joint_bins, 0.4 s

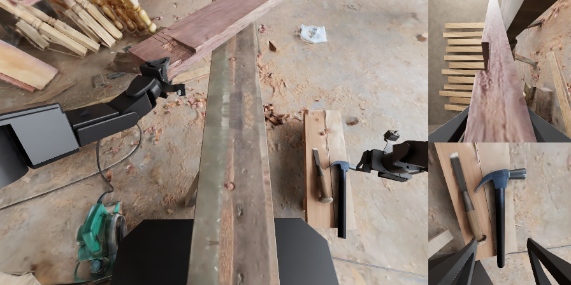R joints -47 64 97 -78 -109 -25 27, 442 -486 -148, 13 -5 -99, -33 -95 0, 64. L joints 50 -34 -83 65 -21 24 -13, 732 170 33, 93 -37 -8, -9 -2 -100, 46. Torso joints 275. Base. Camera 216 27 442, 50 0 -87, -1 -100 0

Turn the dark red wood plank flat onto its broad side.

128 128 128 128 128 128 128 165 125 138 127 113 118 143 133 0 128 128 128 128
